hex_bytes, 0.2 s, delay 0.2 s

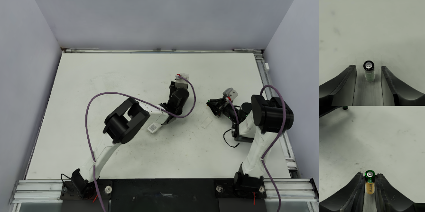R 241 904 554, -67 9 74, 74 0 67, 9. L 92 910 638, 14 24 96, 99 2 -15, 28. Camera 945, 0 86 51, 100 1 0

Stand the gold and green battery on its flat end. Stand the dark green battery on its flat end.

8258098057FA82B7C7FFF8017FC800800800800AF9
